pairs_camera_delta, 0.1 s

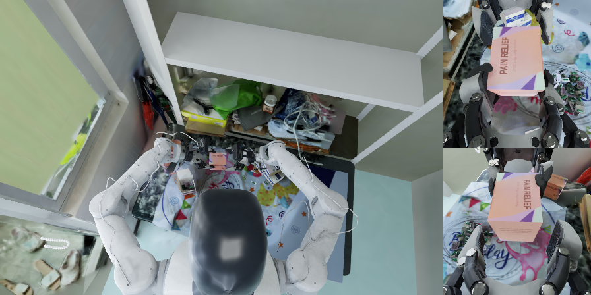R 21 62 1186, -94 15 32, -1 -91 41, 92. L -42 61 1182, 89 19 42, 0 91 -41, 57. Camera 1343, -1 -41 -91

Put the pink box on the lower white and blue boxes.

R: position x=-8 y=+2 z=+3 rotation rx=+0.2 ry=+0.3 rz=+0.0 grip=-2 | L: rotation rx=+0.0 ry=+0.0 rz=-0.1 grip=-40
